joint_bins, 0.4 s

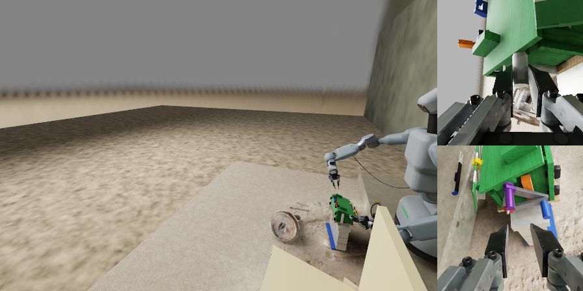R joints 3 53 -66 47 44 9 -78, 473 -167 334, -28 68 -68, 96 14 -25, 24. L joints 88 -52 -14 -83 64 -25 -27, 376 197 291, 78 -59 -20, -29 -5 -96, 15. Camera 602 1836 1219, 44 -86 -28, -89 -45 0

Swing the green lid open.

128 128 128 128 128 128 128 59 143 156 115 82 51 134 209 0
